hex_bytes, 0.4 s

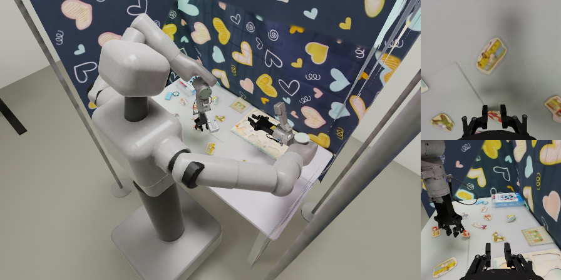R 197 938 834, -68 17 72, 73 7 68, 22. L -27 1035 860, 3 100 -3, -92 1 -39, 21. Camera 1118, 0 80 60, 100 0 0

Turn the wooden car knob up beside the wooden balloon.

800800800800800800AEF6378247EC7DA7DCADCA03
